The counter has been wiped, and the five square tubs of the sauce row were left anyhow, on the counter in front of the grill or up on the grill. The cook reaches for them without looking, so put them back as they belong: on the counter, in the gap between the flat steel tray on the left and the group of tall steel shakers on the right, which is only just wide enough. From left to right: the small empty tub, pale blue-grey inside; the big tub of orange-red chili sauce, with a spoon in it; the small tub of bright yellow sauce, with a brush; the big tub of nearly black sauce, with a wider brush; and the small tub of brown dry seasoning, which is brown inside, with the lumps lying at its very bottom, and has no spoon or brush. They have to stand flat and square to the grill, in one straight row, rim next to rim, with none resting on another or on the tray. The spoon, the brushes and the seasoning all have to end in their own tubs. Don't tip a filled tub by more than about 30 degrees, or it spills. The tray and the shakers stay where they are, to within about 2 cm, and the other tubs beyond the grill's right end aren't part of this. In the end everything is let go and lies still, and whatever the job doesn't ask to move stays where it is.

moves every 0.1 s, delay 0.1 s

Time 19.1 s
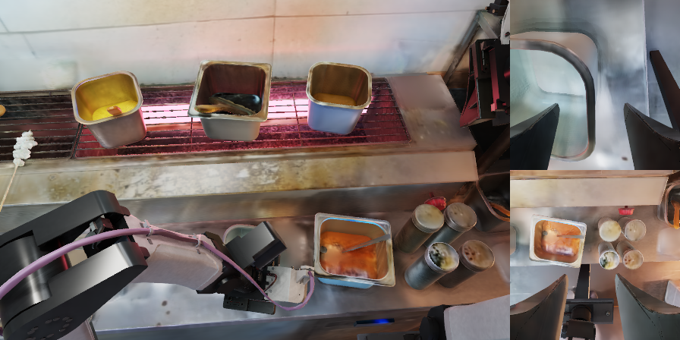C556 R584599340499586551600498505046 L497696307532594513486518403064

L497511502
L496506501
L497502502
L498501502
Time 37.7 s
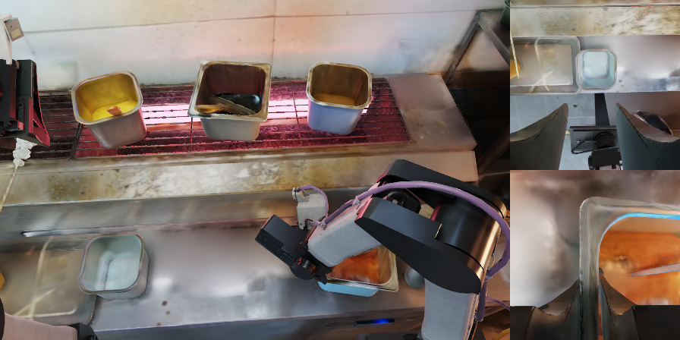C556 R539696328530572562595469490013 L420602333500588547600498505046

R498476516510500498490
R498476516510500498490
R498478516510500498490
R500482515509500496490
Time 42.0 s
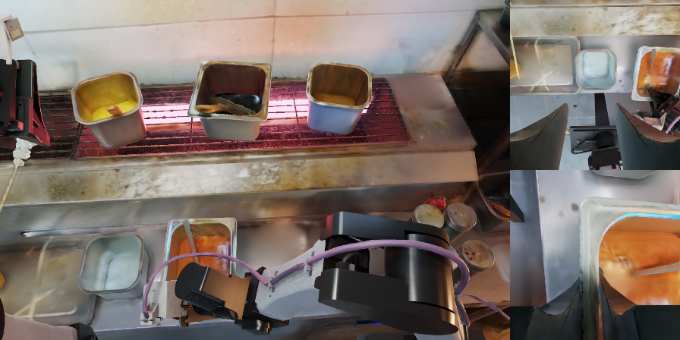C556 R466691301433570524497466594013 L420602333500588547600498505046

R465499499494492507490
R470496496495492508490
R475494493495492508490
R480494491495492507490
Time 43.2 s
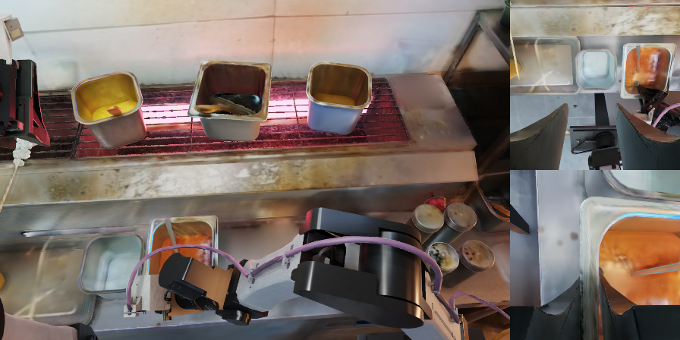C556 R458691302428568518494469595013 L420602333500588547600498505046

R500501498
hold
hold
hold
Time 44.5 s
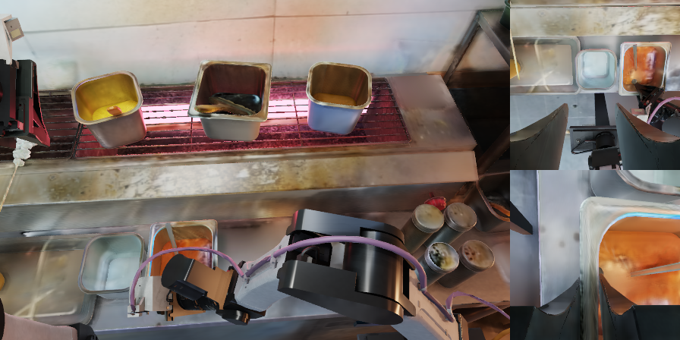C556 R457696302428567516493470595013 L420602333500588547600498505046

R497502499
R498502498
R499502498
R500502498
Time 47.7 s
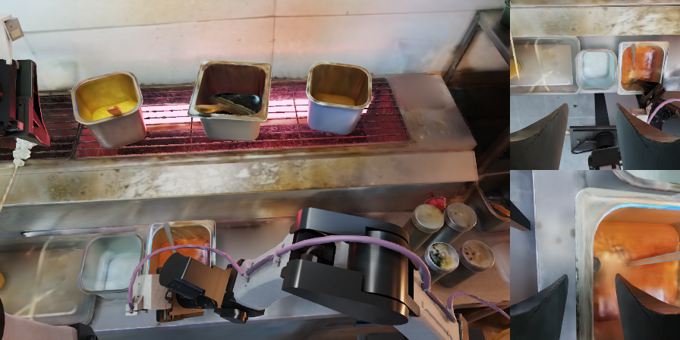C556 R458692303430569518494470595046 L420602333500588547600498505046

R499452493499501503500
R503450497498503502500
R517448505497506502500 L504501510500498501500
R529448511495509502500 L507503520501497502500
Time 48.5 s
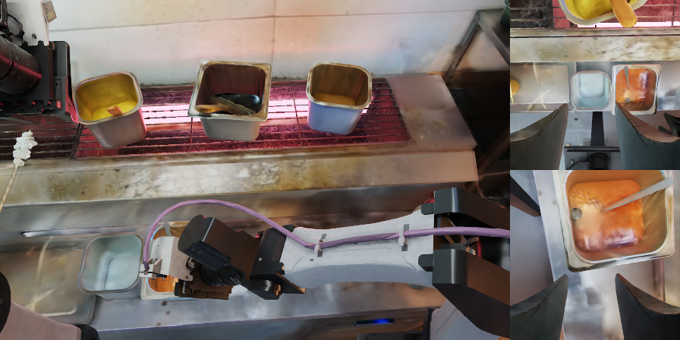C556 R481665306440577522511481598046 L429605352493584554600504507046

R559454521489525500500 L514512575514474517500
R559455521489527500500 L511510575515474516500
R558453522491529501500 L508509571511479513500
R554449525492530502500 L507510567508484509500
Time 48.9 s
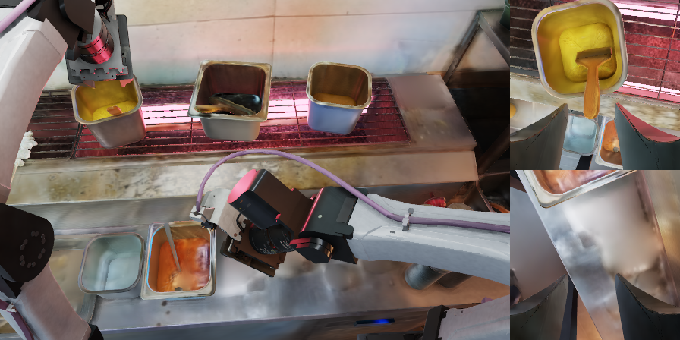C556 R506654312455586526539492592046 L439610378472574562596515525046

R552443528496532504500 L504511553505489506500
R553443529498532504500 L504513540503493505500
R555445528499533504500 L500515523502495504500
R557446529501533503500 L498518513502496503500
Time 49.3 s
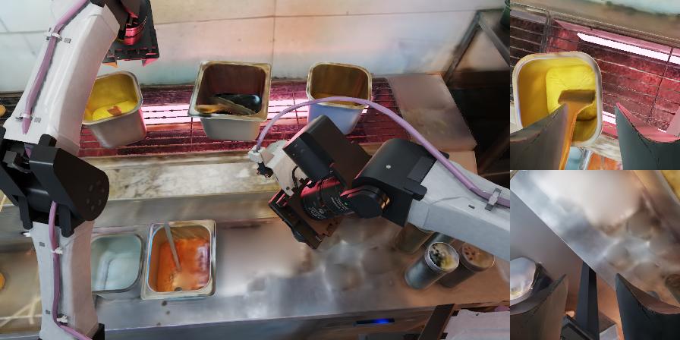C556 R527639318468589532569499573046 L442614393465571562593517532046

R559447530503532502500 L495520504501497503500
R562447530504531501500 L492518496499497503500
R564448529506529501500 L492502494501498502500
R565448528507528501500 L492489494503498502500
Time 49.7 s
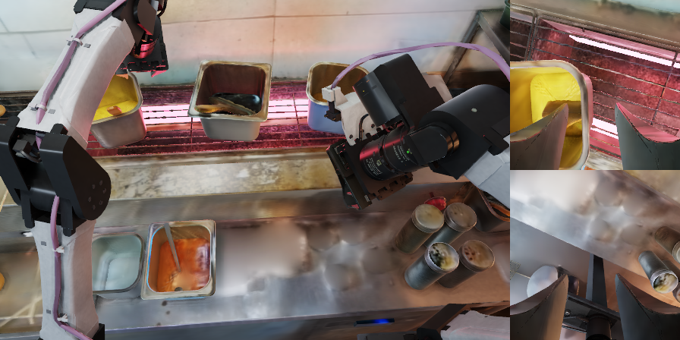C556 R548624326481590539591500542046 L442625395464572559593519532046

R566450527507525500500 L493485495504498502500
R565451526507522499500 L493487496503498502500
R562456525505516499500 L493490496502498502500
R559460524505512499500 L493492497502498502500
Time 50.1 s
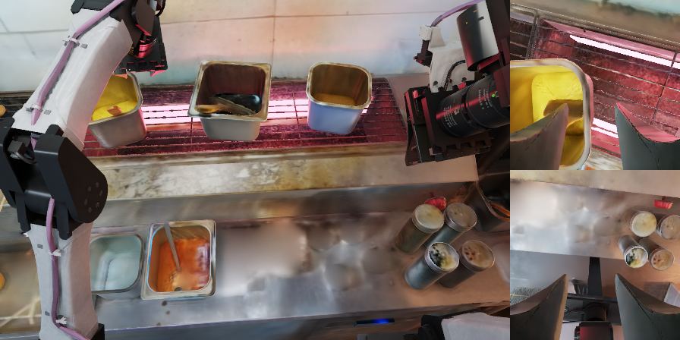C556 R572609333496588548599499510046 L442623395464571561593518533046

R544468520504506499500 L494492497502498502500
R531475516504501499500 L496493498
R515485511503497500500 L497497499
R507490508502497500500
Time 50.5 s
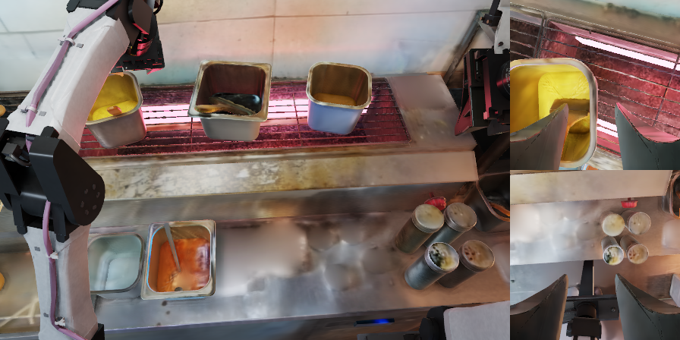C556 R584601338501587550600499501046 L441620394462569562592519535046

R501494505501496500500 L500503500
R501495505502497500500
R501495505502497499500
R502496504
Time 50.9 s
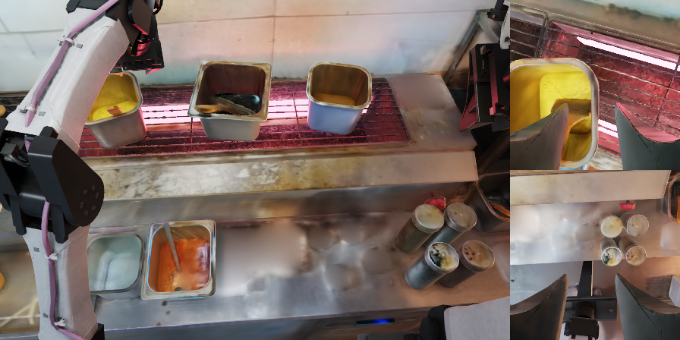C556 R584600338499587550600499502046 L440621394462569561592520535046

R501496504
R501498503
R501499502
hold
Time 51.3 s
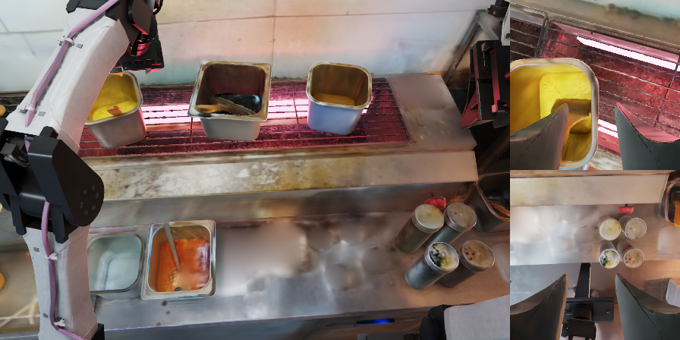C556 R585599339499586551600498504046 L440621394462569561592520535046

hold
hold
hold
L498510500499500500518
L497519499499499500518
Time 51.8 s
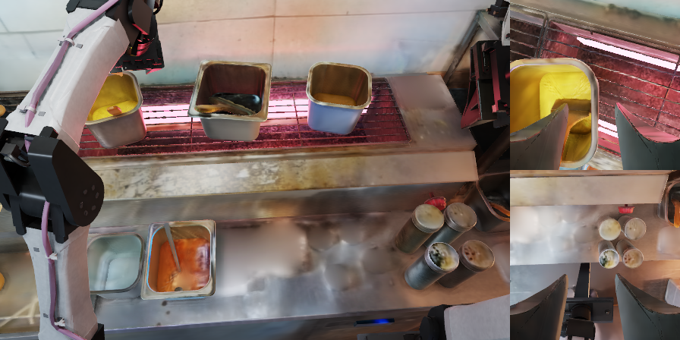C556 R585599339499586551600498505046 L441621394462569562592519535054

L495528496499500500510
L494528495
L492523493
L491520494
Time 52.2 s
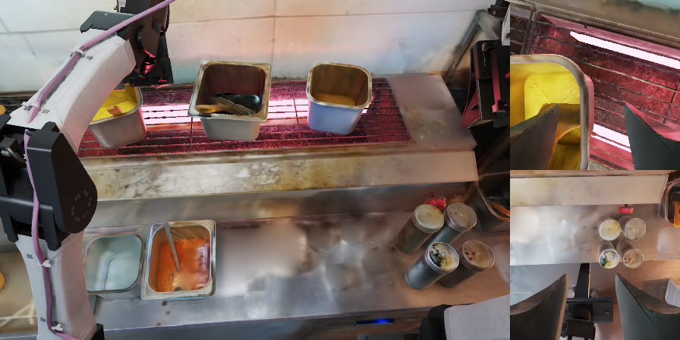C556 R585599339499586551600498505046 L440633394462569561592520535064

L491516496
L492513496
L495505497
L496499498
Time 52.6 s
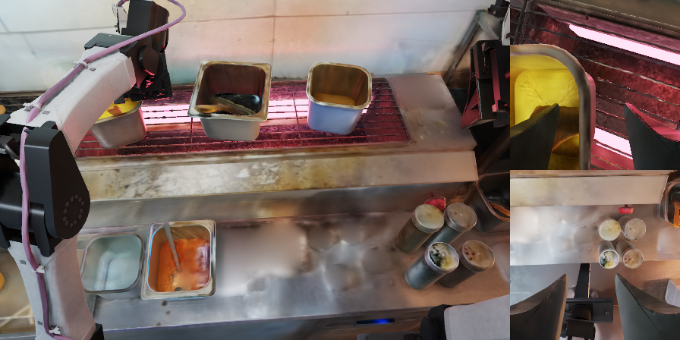C556 R585599339499586551600498505046 L438640393461570560591520536064

L498494500
L498493500
L498494500
L498494500
L498495500
L498497500
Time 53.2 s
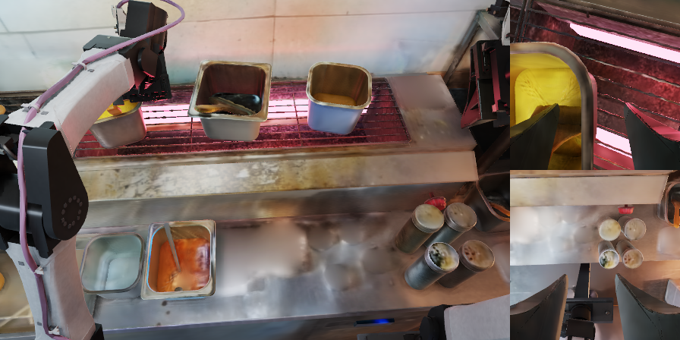C556 R585599339499586551600498505046 L438639393462569561592520535064

hold
hold
hold
hold
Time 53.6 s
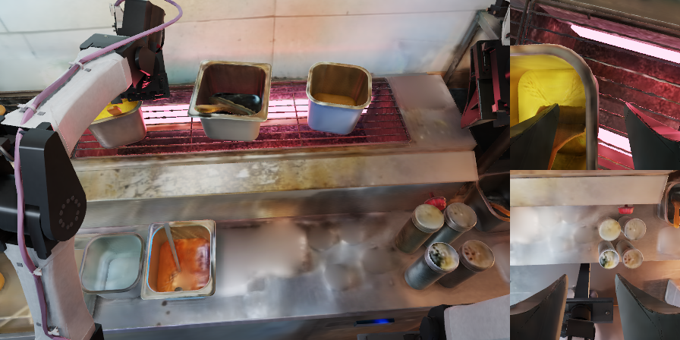C556 R585599339499586551600498505046 L438638392462569561592519534064

L500500500500499500460
L500500500500499500460
L500500500500499500460
L500500500500499500475
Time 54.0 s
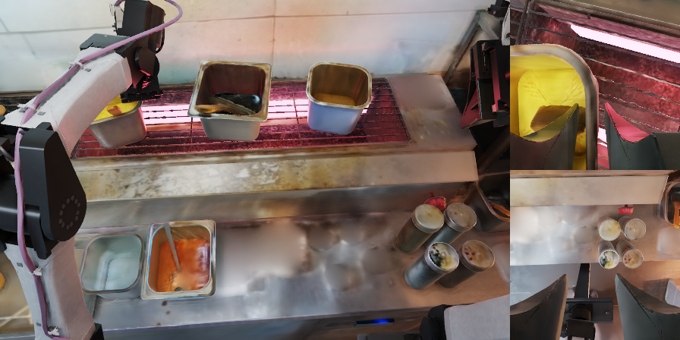C556 R585599339499586551600498505046 L437638392462569561592520535015

L501500500500500500486
L501501501500500500490
L501502500500500500490
L501501500500500500490
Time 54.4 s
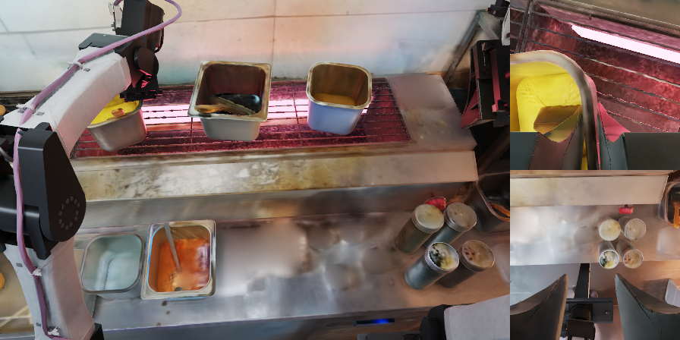C556 R585599339499586551600498505046 L437638392462569561592520535011

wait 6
L500500500
L500498500
L500492500
L500486501
L500480502
L501474506
L500477508503499500491
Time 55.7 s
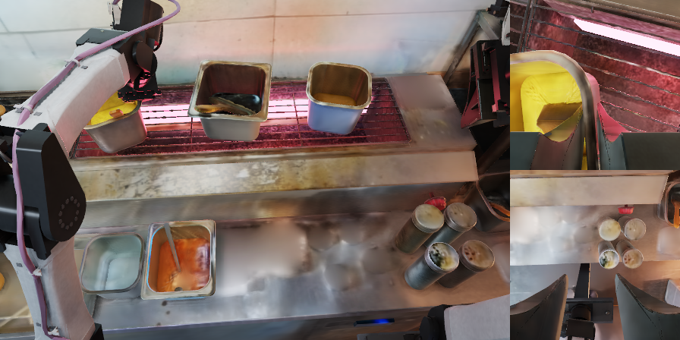C556 R585599339499586551600498505046 L438636390463572559592520534010

L499481508504499501491
L498486508504499501491
L498489507503500502491
L498489506503500502491
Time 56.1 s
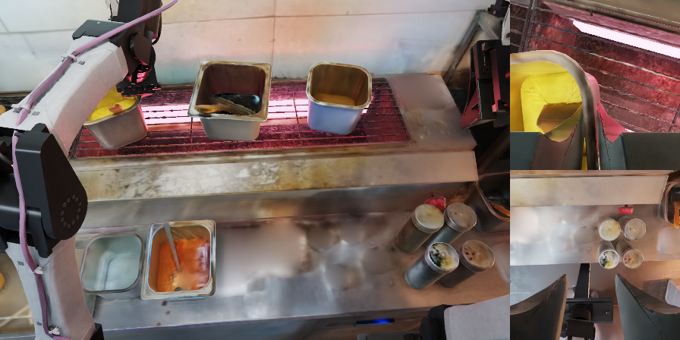C556 R585599339499586551600498505046 L438634391464572559592518534010

L497489506503500502491
L497489505503500502491
L497491504502500502491
L497495502
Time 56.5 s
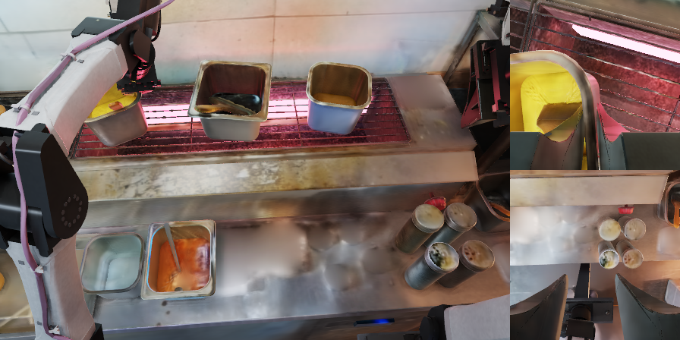C556 R585599339499586551600498505046 L438632392464571561592517535010

L497498501
hold
hold
hold
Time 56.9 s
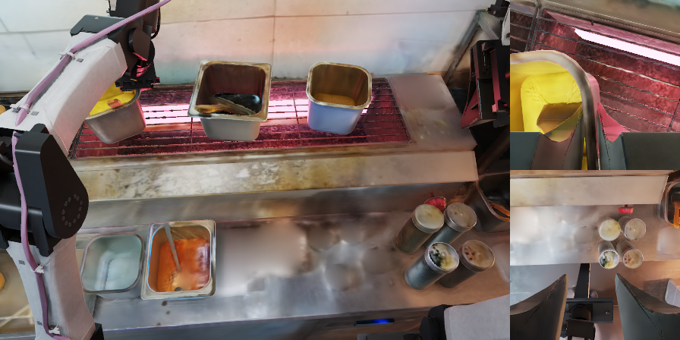C556 R585599339499586551600498505046 L438631393463570561592519535010

hold
hold
L501494496
L502487492499500501491
L505484480499500502491
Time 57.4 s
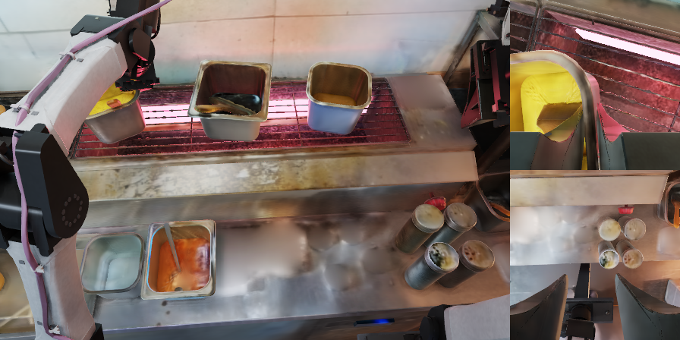C556 R585599339499586551600498505046 L437631391462571560592520534010

L506482471500500502491
L512484455500502502491
L513483440500503502491
L514482429502503501491
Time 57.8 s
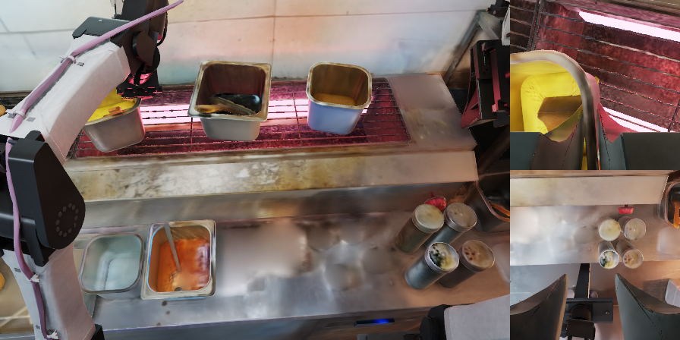C556 R585599339499586551600498505046 L441630381461572558592525530010

L514484423503503500491
L519491420503503499491
L523497420502504498491
L534507426501504498491
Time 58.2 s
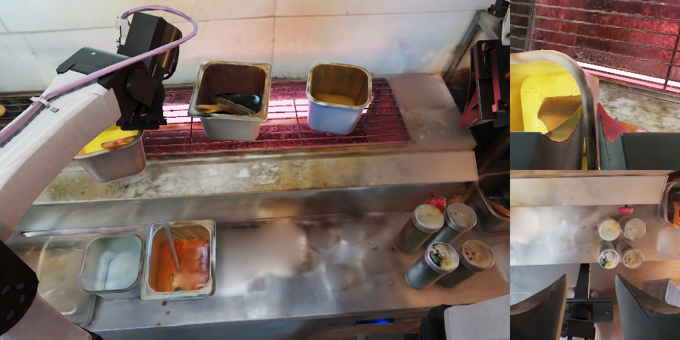C556 R585599339499586551600498505046 L449626356466571562594526522010

L542515434501504498491
L553522449501503498491
L558527460501502498491
L562530472502501498491
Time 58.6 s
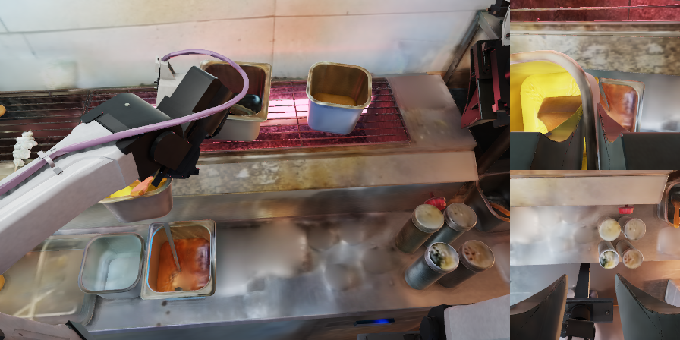C556 R585599339499586551600498505046 L469629338475571566596524510010

L564536479501500500491
L565535483501501500491
L567529486502501498491
L563532488503501497491
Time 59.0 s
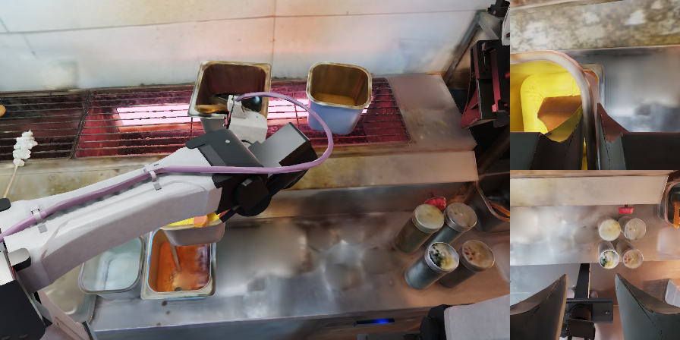C556 R585599339499586551600498505046 L493642331479572566597526502010

L559539489503501498491
L544551490502501499491
L531557491502501500491
L513557493501501501491
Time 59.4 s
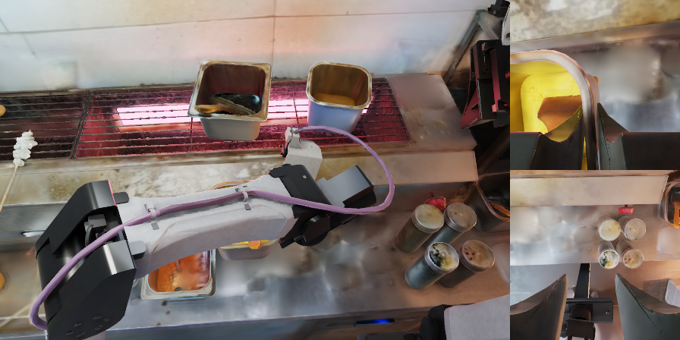C556 R585599339499586551600498505046 L514656329486571569598521498010

L497559493500500504491
L486557493499499506491
L483554493499499507491
L482547494499499506491
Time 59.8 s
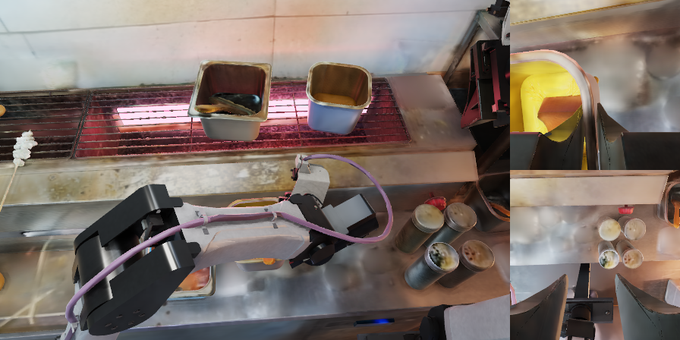C556 R585599339499586551600498505046 L517671329488571570598520498010

L482542494499499506491
L482538494499499506491
L482535494499499506491
L482532494499499506491
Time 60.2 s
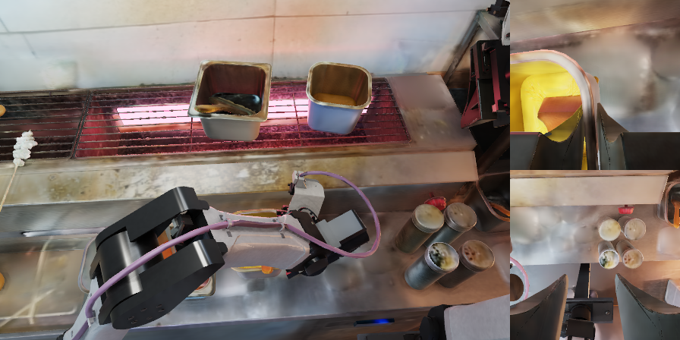C556 R585599339499586551600498505046 L516683329488571570598520498010

L482529494499499506491
L482521494499499505491
L482515494499499505491
L483510494499499505491
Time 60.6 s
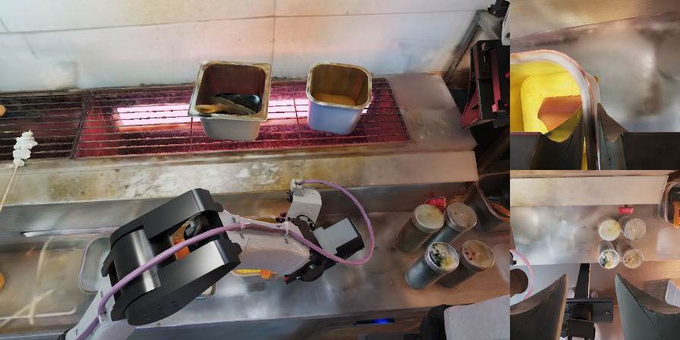C556 R585599339499586551600498505046 L516688329487571569598520497010

L484509495499499505491
L485509495499499505491
L485509495499499505491
L487508495499499504491
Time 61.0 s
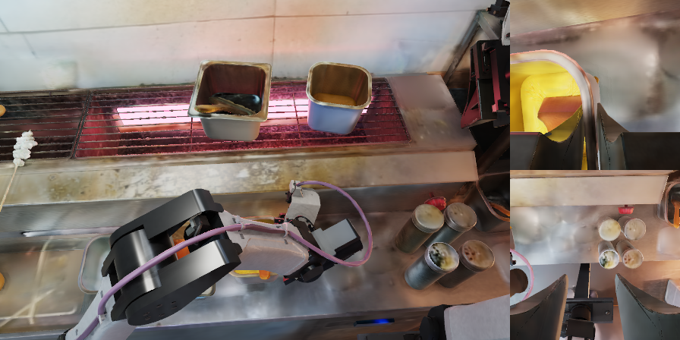C556 R585599339499586551600498505046 L514689328486571569598522497010

L490505497500499503491
L494503498
L497501500
hold
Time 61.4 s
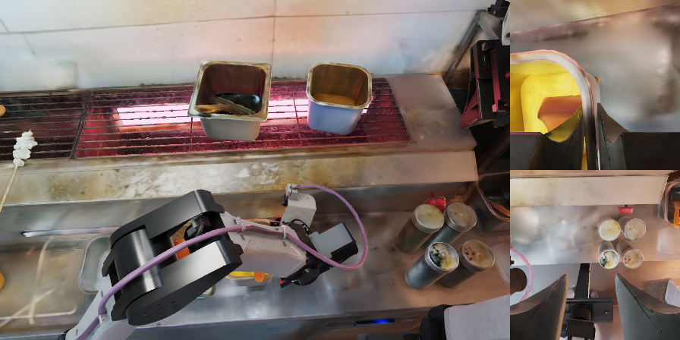C556 R585599339499586551600498505046 L512690328484571569597524498010

hold
hold
L498506499499501500491
L497510499
L497512499498501499491
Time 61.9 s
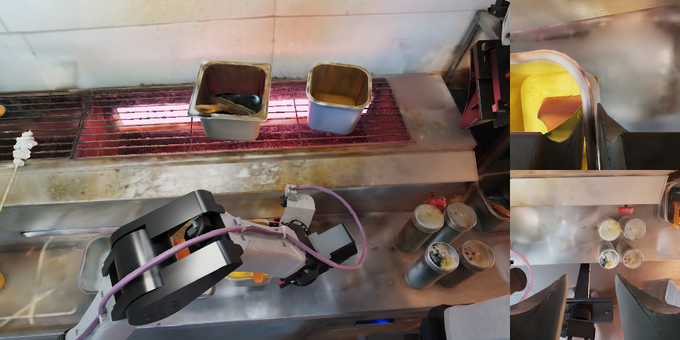C556 R585599339499586551600498505046 L511692327483570569597524498010

L499511499
L501509499
L501509500
L501510500
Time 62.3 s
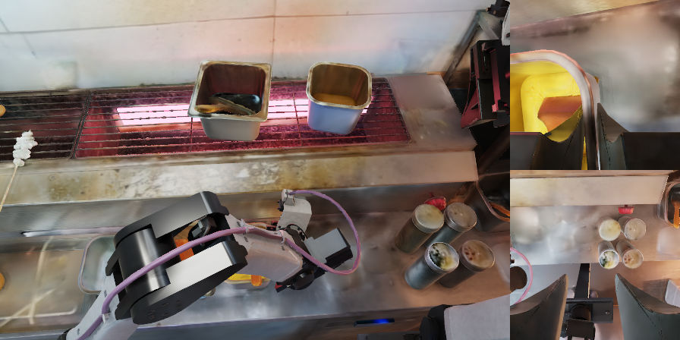C556 R585599339499586551600498505046 L511695327484570569597524498010

L501511500
L501508500
L501505500
L502502500
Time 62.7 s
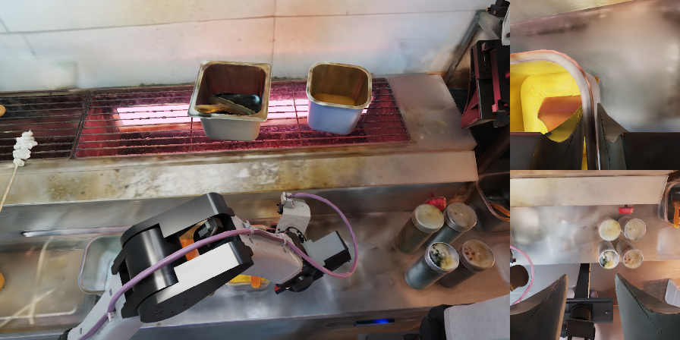C556 R585599339499586551600498505046 L510697327484570569597524498010

L502501501
L502501501
L502501500
hold
hold
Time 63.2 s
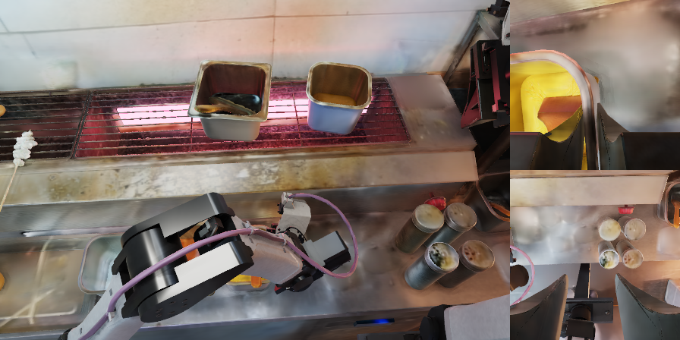C556 R585599339499586551600498505046 L511697327484571569597524498010

hold
hold
hold
R491502507500501501500 L501501500499500499537
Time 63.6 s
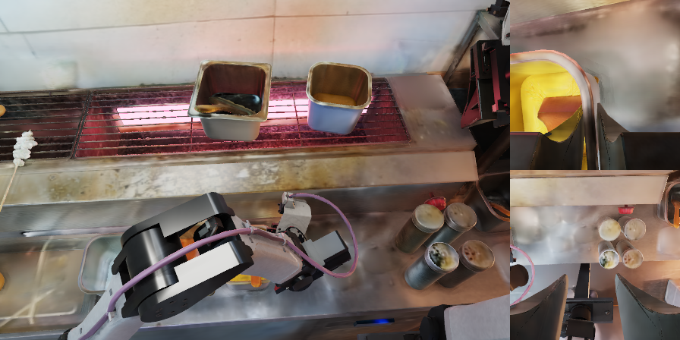C556 R585599339499586551600498505046 L511697327485571569597524497010

R483504513 L501501499499500499537
R464510526501502504500 L501501499499499499527
R450516537501503506500 L502501498
R439522543500506508500 L505495498
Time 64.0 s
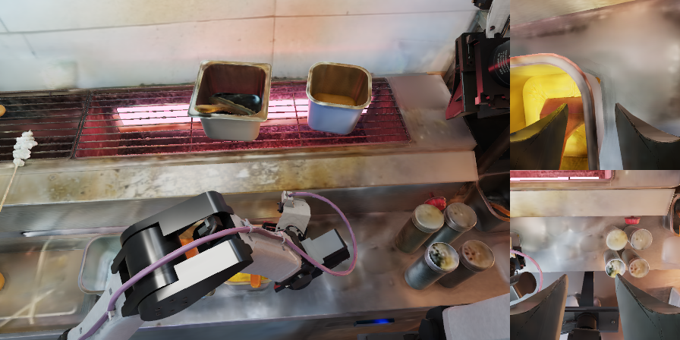C556 R575599347495583556600501507046 L510697327484571569597525497046

R436526544499509509500 L506489498
R435526545499510511500 L510481499
R435526545499511511500 L517473501502500496500
R435524546500511512500 L522463502503500494500
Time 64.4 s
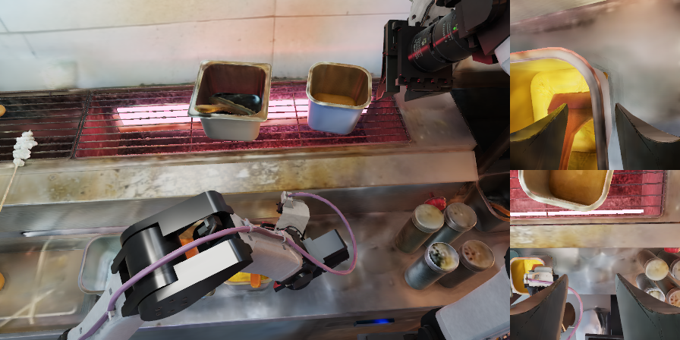C556 R553607362489581557599511503046 L509696326481572567596529496046

R433518548503511512500 L524455503503500494500
R432513548504510512500 L520449502503500493500
R432512548504510512500 L515446502503499492500
R434514546503509510500 L496445503501499492500
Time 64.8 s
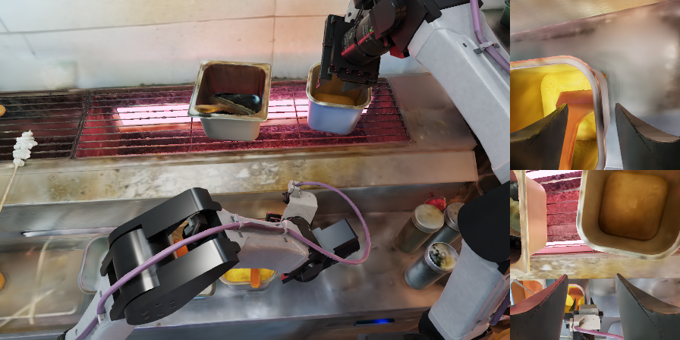C556 R531614379483578561597523497046 L510685327481572567596529496046

R436517544502508509500 L483446504501499491500
R450517533502506506500 L463445504499499492500
R463517522502505504500 L447448504497499495500
R479508512502504502500 L441450504495499496500
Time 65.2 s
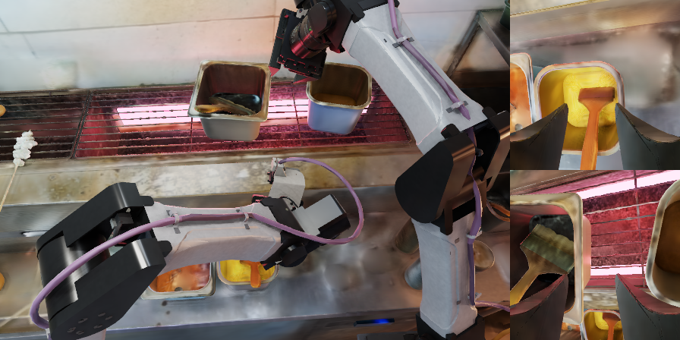C556 R515620390481576562595530493046 L504669328486573567598520498046

R488500507502503502500 L441450503494500496500
R492497503 L441451502493501495500
R493499502 L442453501493502494500
R493500502 L442454500493503494500
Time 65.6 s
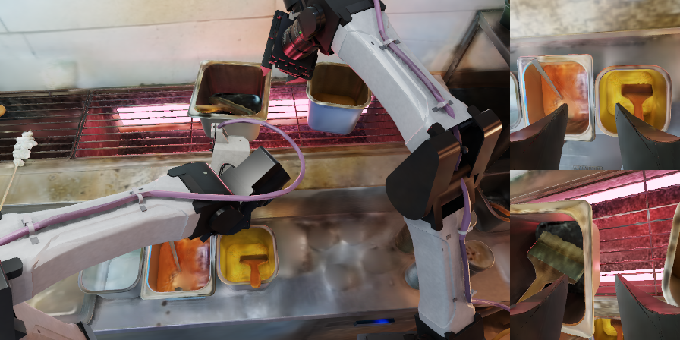C556 R513621391481575563594532491046 L479649331488578562599513503046

R493501501 L444455499492504495500
R494503500 L446455499492505495500
R496504500 L450449503493505493500
R498503501 L451444506496505491500
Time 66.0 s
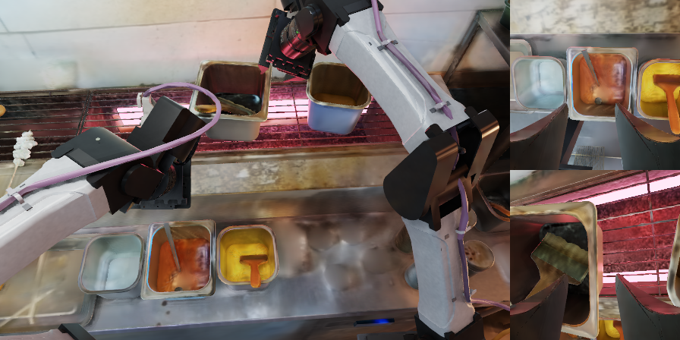C556 R511621392481575564594532491046 L456635330488584553599510507046

L452443506497506491500
L452445505497507492500
L453445506497508493500
L456450509498509494500
